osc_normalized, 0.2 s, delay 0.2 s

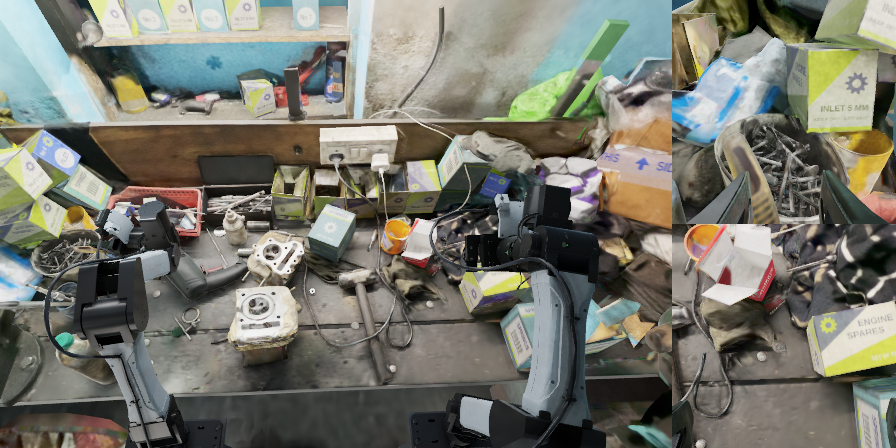R 276 -352 306, 49 1 -87, -1 -100 -1, 98. L 427 533 156, 8 99 -6, 99 -8 11, 35. Camera -98 -24 965, 57 -3 -82, -3 -100 1

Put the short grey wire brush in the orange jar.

[0.000, 0.000, 0.000, 0.000, 0.000, 0.000, -1.00, -0.006, -0.130, 0.028, -0.009, -0.065, -0.019, 0.26]
